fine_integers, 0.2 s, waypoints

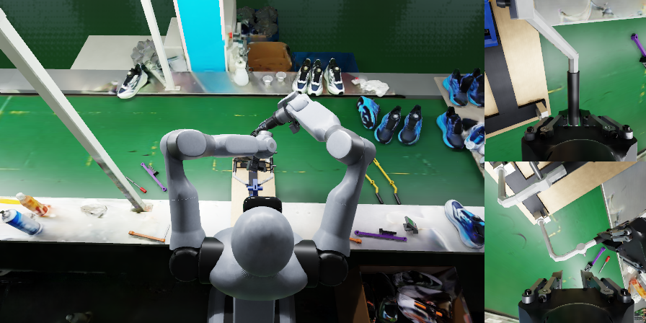R 608 29 307, 1 67 -74, -88 36 32, 29. L 524 98 220, 32 42 -85, 4 89 45, 17. Camera -192 33 1330, 54 2 -84, 3 -100 -1
60771,2859,30673,-13282,22602,8680,2895,52407,9765,22046,1573,27530,6533,1701

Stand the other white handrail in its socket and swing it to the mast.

60768,2864,30690,-13274,22597,8673,2891,52485,9483,22032,1235,27557,6730,0
